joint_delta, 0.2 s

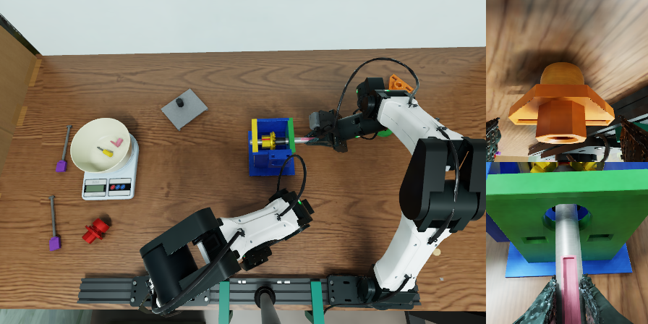R joints 0 122 85 -55 -53 -94, 388 -121 91, 0 80 -60, 100 3 3, 16. L joints -62 110 65 -77 -3 4, 101 81 49, -23 50 -83, -91 -42 0, 68. Camera 68 33 799, 34 4 -94, 0 -100 -4

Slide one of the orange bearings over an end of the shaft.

R501498497504491501484 L499516501499498497501
